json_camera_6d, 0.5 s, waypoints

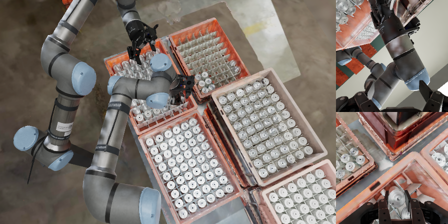R 63 -63 1130, 30 38 87, -23 92 -32, 35. L -85 -217 950, 35 87 -34, 69 -49 -54, 88. Camera 1265, 0 -30 -95
{"right": {"position": [0.063, -0.063, 1.130], "rotation": [0.926, 0.106, -0.362, -0.231, 0.918, -0.322], "gripper": 0.035}, "left": {"position": [-0.085, -0.217, 0.950], "rotation": [0.634, 0.049, 0.772, 0.690, -0.485, -0.536], "gripper": 0.088}}

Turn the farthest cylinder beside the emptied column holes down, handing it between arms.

{"right": {"position": [0.063, -0.061, 1.136], "rotation": [0.926, 0.106, -0.362, -0.231, 0.918, -0.323], "gripper": 0.000}, "left": {"position": [-0.085, -0.217, 0.950], "rotation": [0.634, 0.049, 0.771, 0.690, -0.485, -0.537], "gripper": 0.088}}
